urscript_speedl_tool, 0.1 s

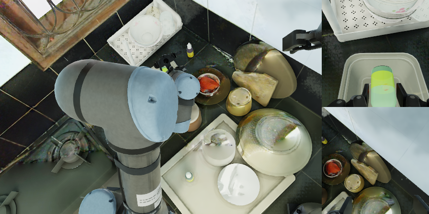R 239 468 332, 4 91 42, 100 0 -9, 88. L -156 842 555, -34 69 63, 88 0 48, 43. Camera 887, -19 89 42, 98 21 0

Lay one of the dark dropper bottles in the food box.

speedl(in_tool([0.000, 0.000, 0.000, 0.00, 0.00, 0.00]), a=5) # right
rq_move(0) # right
speedl(in_tool([0.065, -0.002, -0.086, 0.00, 0.00, 0.00]), a=5) # left
rq_move(130) # left
